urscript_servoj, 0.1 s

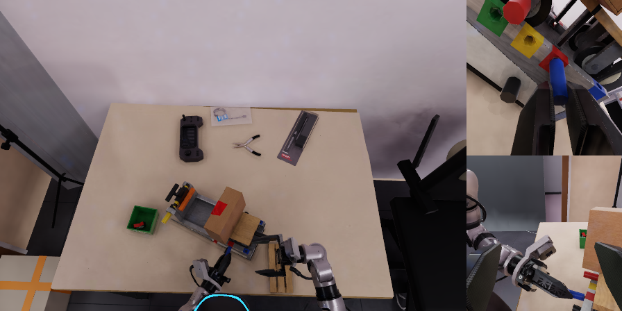R joints -29 -55 5 -4 64 15 80, 227 -80 220, -12 99 10, 99 13 -5, 78. L joints 2 23 -39 -28 -57 -5 19, 250 10 74, 87 -46 -14, -21 -63 75, 12. Camera 67 -24 1099, 48 3 -88, 5 -100 -1
servoj([-0.5083, -0.9655, 0.0930, -0.0645, 1.1126, 0.2661, 1.3976]) # right
rq_move(11) # right
servoj([0.0274, 0.4084, -0.6774, -0.4894, -0.9929, -0.0872, 0.3339]) # left
rq_move(219) # left

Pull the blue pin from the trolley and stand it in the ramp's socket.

rq_move(14) # right
servoj([0.1061, 0.4482, -0.6834, -0.5420, -0.9636, -0.1136, 0.3092]) # left
rq_move(255) # left
